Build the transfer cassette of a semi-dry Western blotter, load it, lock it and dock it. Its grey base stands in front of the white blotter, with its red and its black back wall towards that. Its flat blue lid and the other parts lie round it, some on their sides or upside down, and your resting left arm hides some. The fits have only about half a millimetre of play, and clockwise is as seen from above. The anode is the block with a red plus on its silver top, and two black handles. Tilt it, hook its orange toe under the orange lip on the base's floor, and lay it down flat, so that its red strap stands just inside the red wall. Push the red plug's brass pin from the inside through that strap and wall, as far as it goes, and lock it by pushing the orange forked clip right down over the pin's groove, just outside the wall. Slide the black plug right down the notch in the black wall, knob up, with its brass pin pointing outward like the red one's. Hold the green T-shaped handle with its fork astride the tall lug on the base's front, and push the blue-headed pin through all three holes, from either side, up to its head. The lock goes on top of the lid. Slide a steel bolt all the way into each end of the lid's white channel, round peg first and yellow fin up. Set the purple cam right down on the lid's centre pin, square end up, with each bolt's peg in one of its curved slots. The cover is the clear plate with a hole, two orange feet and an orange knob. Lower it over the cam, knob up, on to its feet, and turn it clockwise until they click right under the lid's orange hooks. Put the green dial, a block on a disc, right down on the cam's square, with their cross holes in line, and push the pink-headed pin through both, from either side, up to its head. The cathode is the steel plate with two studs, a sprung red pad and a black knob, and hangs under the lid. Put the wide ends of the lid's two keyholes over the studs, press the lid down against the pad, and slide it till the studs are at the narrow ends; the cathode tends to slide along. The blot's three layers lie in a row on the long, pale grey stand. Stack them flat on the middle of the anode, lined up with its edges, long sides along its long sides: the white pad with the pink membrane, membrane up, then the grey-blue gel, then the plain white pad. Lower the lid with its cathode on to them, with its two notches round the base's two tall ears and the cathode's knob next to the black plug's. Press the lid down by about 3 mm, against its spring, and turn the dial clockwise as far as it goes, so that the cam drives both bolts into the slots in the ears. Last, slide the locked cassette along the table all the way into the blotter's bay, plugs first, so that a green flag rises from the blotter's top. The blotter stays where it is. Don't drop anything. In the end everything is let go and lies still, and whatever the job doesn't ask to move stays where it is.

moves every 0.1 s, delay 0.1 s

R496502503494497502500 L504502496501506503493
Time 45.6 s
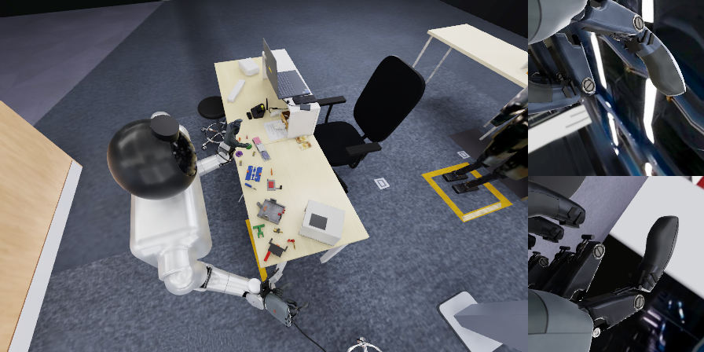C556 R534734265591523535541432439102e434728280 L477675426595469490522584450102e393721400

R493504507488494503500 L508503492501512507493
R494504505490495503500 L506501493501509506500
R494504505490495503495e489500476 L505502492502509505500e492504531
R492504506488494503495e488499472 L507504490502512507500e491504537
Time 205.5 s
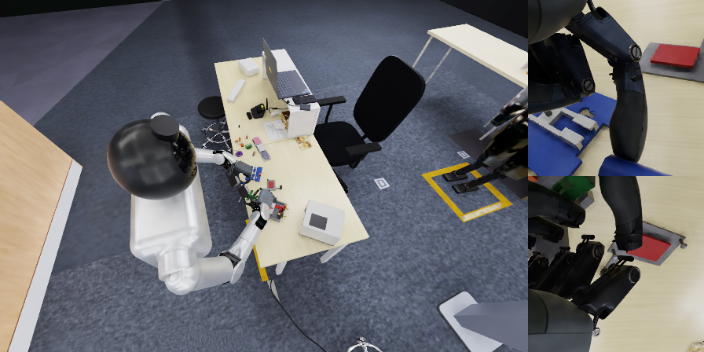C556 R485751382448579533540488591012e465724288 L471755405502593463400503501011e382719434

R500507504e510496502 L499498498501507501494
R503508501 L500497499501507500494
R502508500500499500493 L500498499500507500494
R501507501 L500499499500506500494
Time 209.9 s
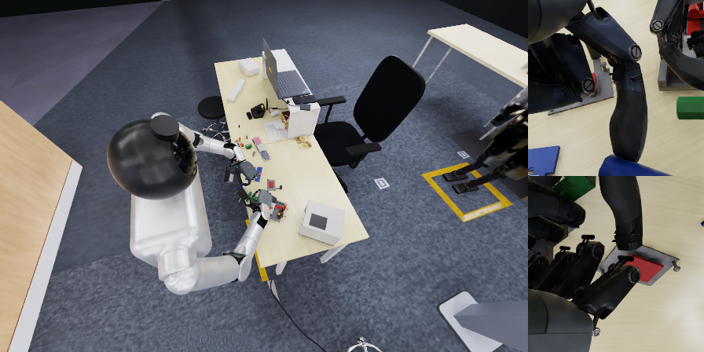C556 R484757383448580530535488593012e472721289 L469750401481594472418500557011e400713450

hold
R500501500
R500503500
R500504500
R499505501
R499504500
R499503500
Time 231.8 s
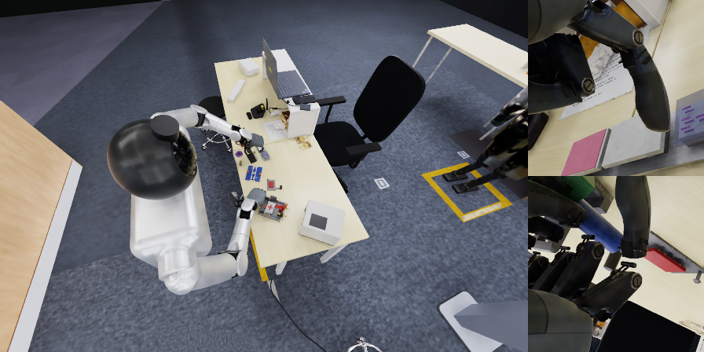C556 R484767383512599507527490596031e468722291 L486755466483597518403487478057e408690473

L498500509502496502500
R498495500 L498500509503496502509
R497489501 L497500513504496503509
R498487501 L498499515504495503507
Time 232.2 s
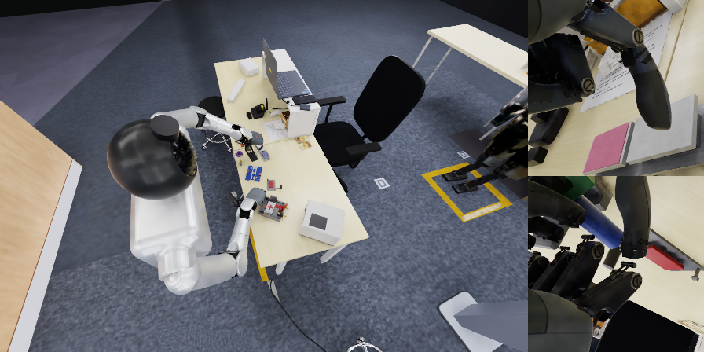C556 R484766384512599507526490596031e468722291 L484755470478595521405485472060e408691472

R499488500 L499499515505495503505
R501489495500500501500 L499499514504495503505
R504490491500500502500 L498499514504495503500
R506491488500499502500 L498499515504495504500e501506495
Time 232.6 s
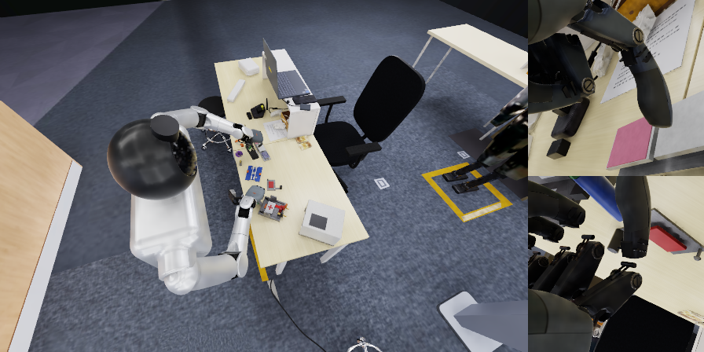C556 R483760383511599507526490596031e469722289 L483755476472593526408482465062e409691472

R506491488500499502500 L498498515504495504500e502508494
R507491489500499502500 L497500512504495503500
R505494492 L498501509503497502500
R506496491499499502500 L499500509502497502500
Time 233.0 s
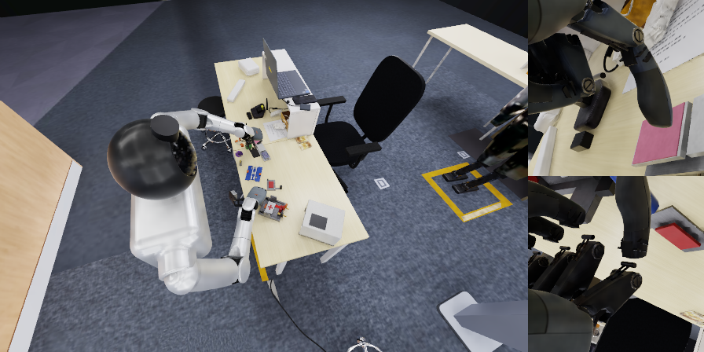C556 R485757379508599507525491596031e471722285 L482755482465589529412480458062e410693470

R507497488499499503500 L499499510503497502500
R509497486500499503500 L498499511504497502500
R508498485500498503500 L498499511504496503500e502507494
R509497485500499502500 L498499512504496503500e502509492
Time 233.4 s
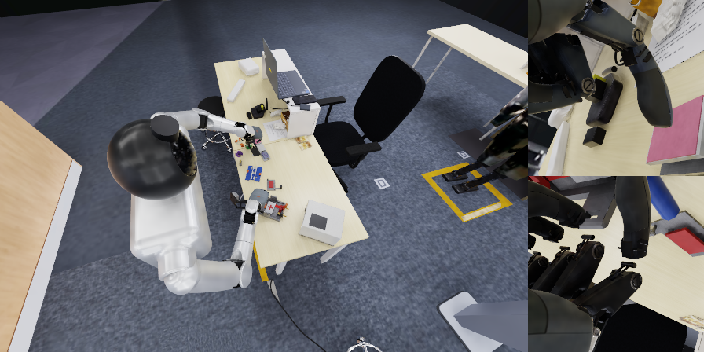C556 R486755375503600507523493597031e473722282 L481755486461586532414479453062e411693470

R509497486499499502500 L498501509502496502500
R508498487499499503500 L497502509502497502500
R508498487500499503500 L499500506
R508499486500498503500 L500499503
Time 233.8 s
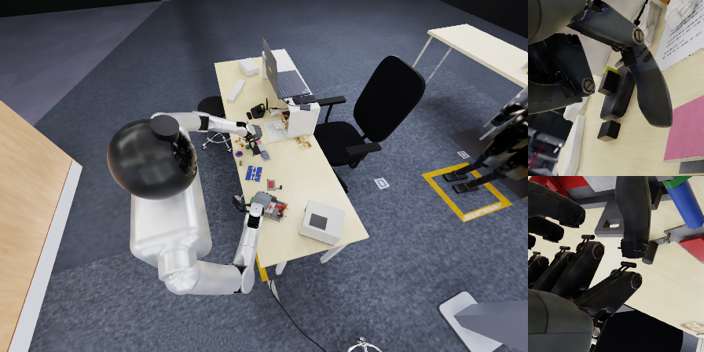C556 R489754370498600507521494598032e476721277 L480755489457584533417478449062e412695467

R509500485499498502500 Le499508493
R510499485499499502500 Le499510492
R509499485500499503500 L499502498
R509500486500499503500
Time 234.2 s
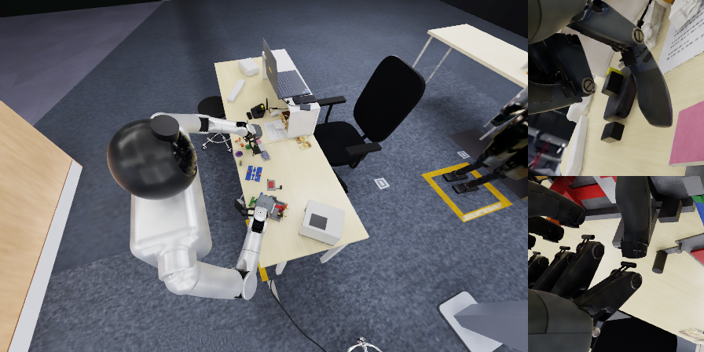C556 R492753364493600506519495598032e478720273 L480755490457584533417478449062e412697466

R508500487499499502500 L500498502
R508499487500499502500
R508499486500498503500 Le499510491
R509499485499499503500 Le499511490
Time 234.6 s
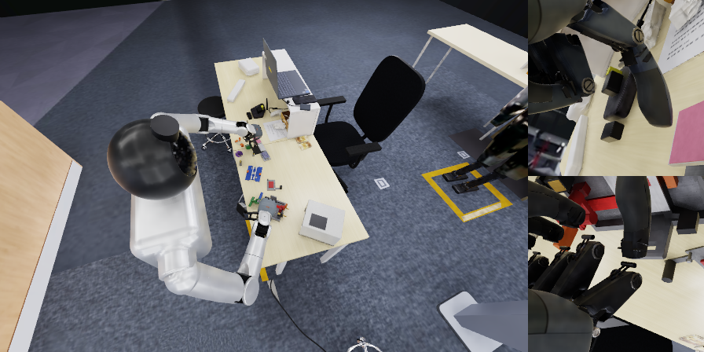C556 R494753359489599506517496599032e480719268 L480754490457584534417478448062e412697466

R510499485499499503500 L500503496
R509499486500499503500
R509499485500499503500
R508500486499499502500
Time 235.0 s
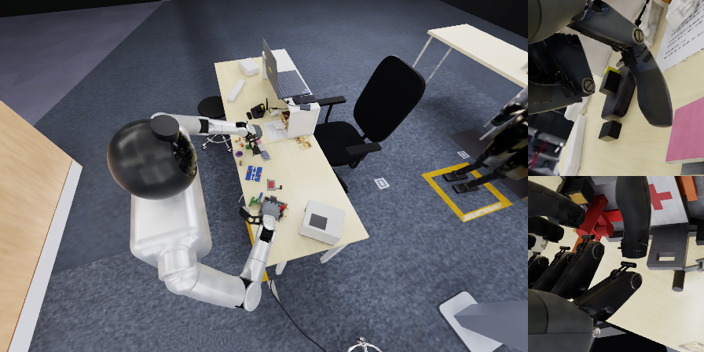C556 R497753354484598505514497599032e482718264 L481755490457584533417478449062e412699464

R509500486499499502500 Le500509491
R508500486500498503500 Le500510490
R510501485500499503500 L499502497
R510501486499499503500
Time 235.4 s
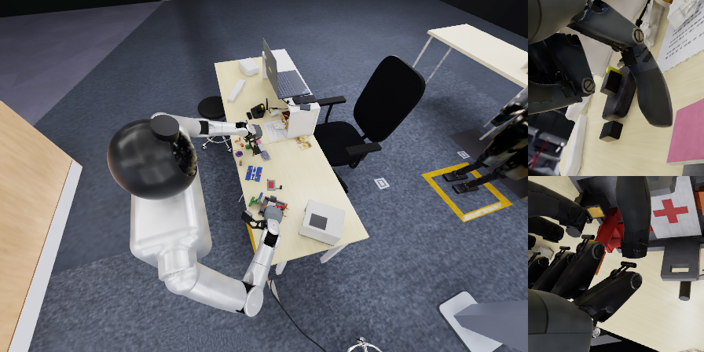C556 R499753349479598505512498599032e484716261 L481755490457584533417478449062e412701462

R509501486499499503500
R509500486500499502500
R508500487500499502500 Le501507492
R506500492 Le501507491
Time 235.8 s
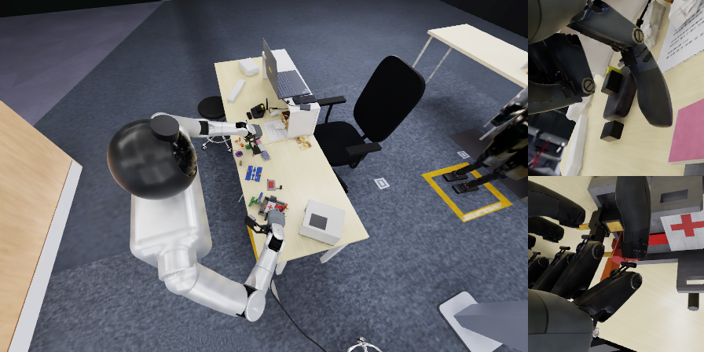C556 R502753344475597504509499600032e485714258 L480755490457584534417478448062e412702461

R506501493499500501500 L500501498
R505501492500500502500
R506502491500500502500
R506502491
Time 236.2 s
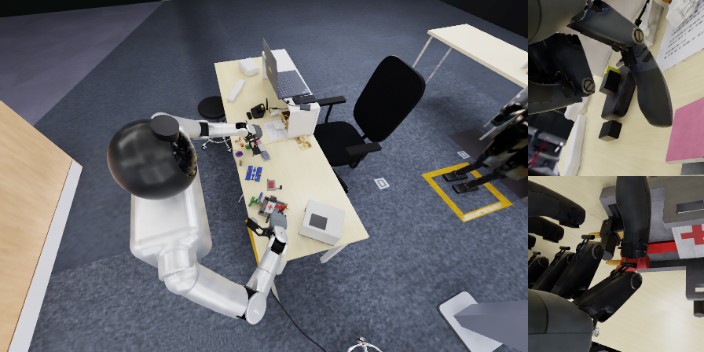C556 R503754341472596503508499600032e486713256 L480755490457584533417478449062e412703460

R505501493500499501500e508492494
R505501493e509491495 Le501505493
R507500493499500500500 Le501505493
R505500494 L500502498
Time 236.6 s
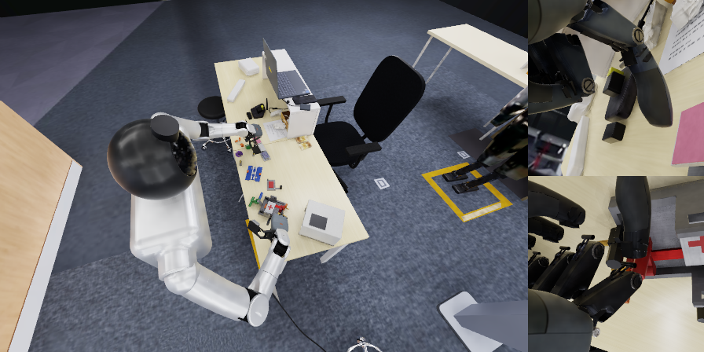C556 R505754338470595503507499600032e488711254 L480755490457584534417478448062e412704459

R503501495500499501500
R503501495
R503501496499500501500e507492496
R502501496e508491496
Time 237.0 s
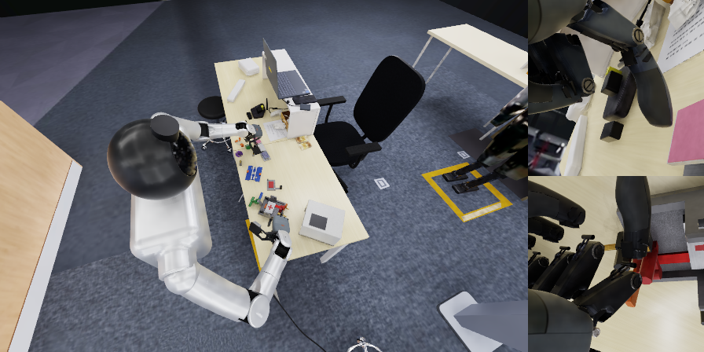C556 R505755337469595503506499600032e489710254 L480755490457584533417478449062e412704458

R506500495
R505500495500500500500
R503501496
R503501496
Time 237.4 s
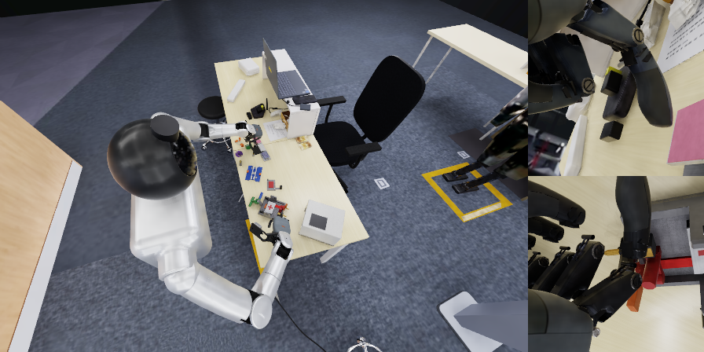C556 R506755336468595502506500600032e491708253 L480755490457584533417478449062e412705458

R502501496500500501500 Le501503495
R502501496e507492497 Le501504495
R503500496e508491497
R507499495499500500500
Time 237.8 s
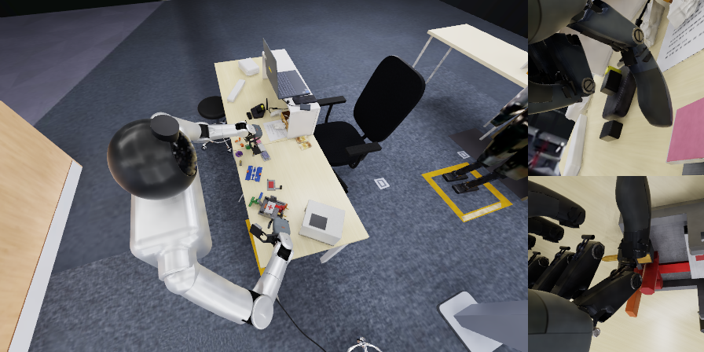C556 R506755335466594502505500600032e492707252 L480755490457584533417478448062e412705457

R505500496
R502501498
hold
hold
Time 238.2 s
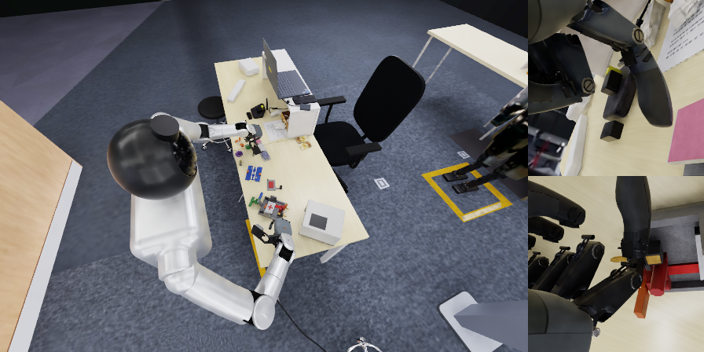C556 R508755334466594502505500600032e493706252 L480755490457584533417478448062e412705457

hold
hold
L504502503498501496500
L508505507497502492500
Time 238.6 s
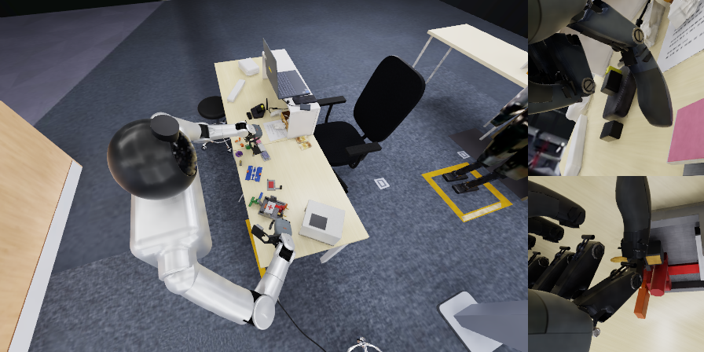C556 R508755334466594501505500600032e493706252 L481755490458585533417479449063e412705457

L507506511497502492500
L505505509497502494500
L506505509497502494500
L508505510497502492500
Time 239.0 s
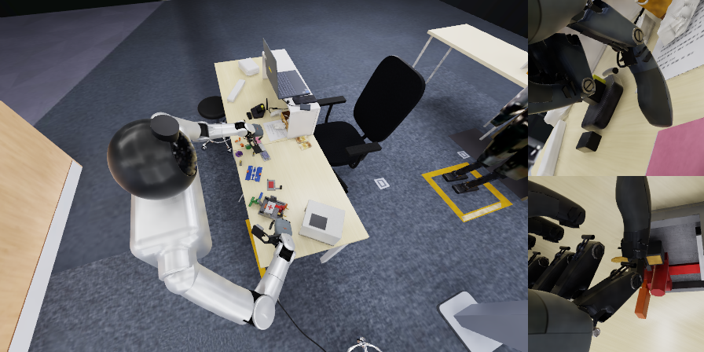C556 R508755333466594501505500600032e493706252 L484757492469590530413486453063e411705458

L507504510497502492500
L506503509497502493500
L504501506499501496500
L503502506499500497500
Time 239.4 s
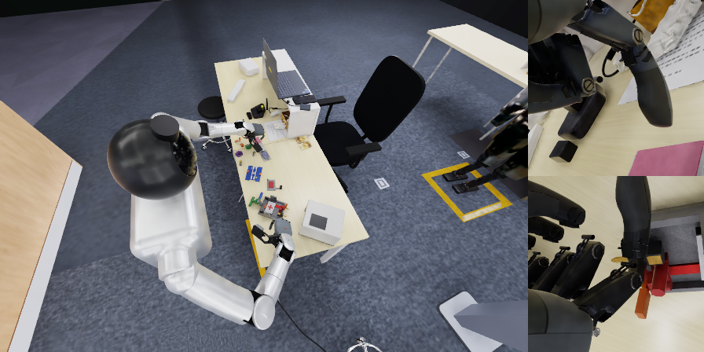C556 R508755333466594501505500600032e493706252 L487759495479594527410493457063e411704459

L505504506498501496500
L505505505498501496500
L505504504499501496500
L504504503499501497500
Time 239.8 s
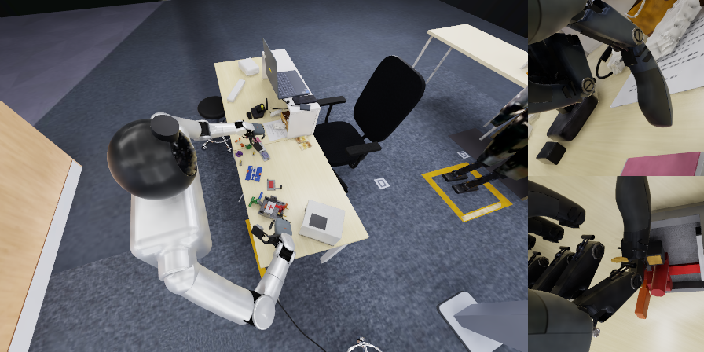C556 R508755333466594501505500600032e493706252 L489761497485596525409497458063e413703459

L503503503499501497500
L503502502
L502503501
L502504501
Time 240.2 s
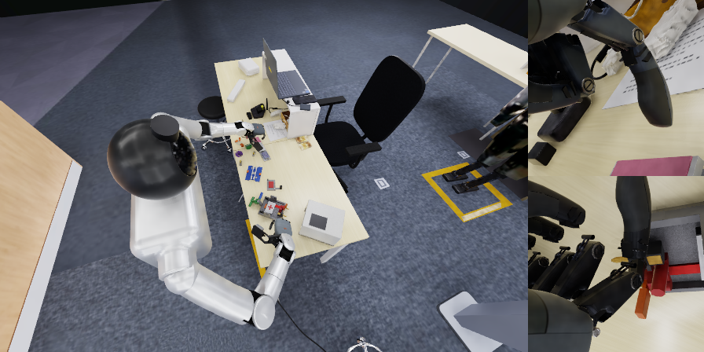C556 R508755333466594501505500600032e493706252 L490763498489597523409499459063e414703459

L501504500
L501503500
L501502500
L501502500
